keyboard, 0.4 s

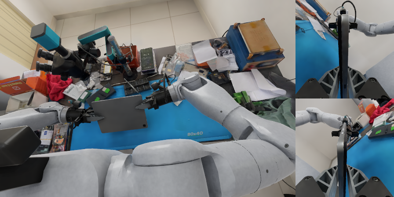R -141 562 191, -95 16 -26, -7 72 69, 10. L -314 583 152, 98 16 -7, 7 -72 -69, 10. Camera 709, -16 91 37, 99 17 0

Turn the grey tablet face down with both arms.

R> a1 f10 w6 k26 l2 x10 L> r2 s1 k26 l3 x10
